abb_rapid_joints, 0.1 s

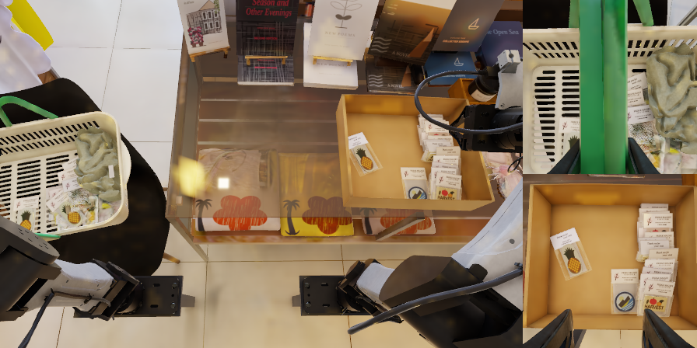R joints -41 79 91 -79 -19 -37, 252 -377 272, 49 0 -87, 0 -100 0, 44. L joints 55 89 70 -48 21 39, 255 486 144, 50 9 -86, 20 -98 2, 26. Camera -22 -9 752, 37 -4 -93, -1 -100 4
T_ROB_R: MoveAbsJ [-41.2,78.7,90.9,-79.2,-18.8,-37.1], vmax, fine, tool0;
T_ROB_R: g_MoveTo 44.5;
T_ROB_L: MoveAbsJ [54.7,89.3,70.2,-48.3,21.3,38.8], vmax, fine, tool0;
T_ROB_L: g_MoveTo 25.9;

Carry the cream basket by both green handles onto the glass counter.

T_ROB_R: g_MoveTo 44.9;
T_ROB_L: MoveAbsJ [52.3,88.4,85.7,-66.3,20.2,37.6], vmax, fine, tool0;
T_ROB_L: g_MoveTo 0.0;
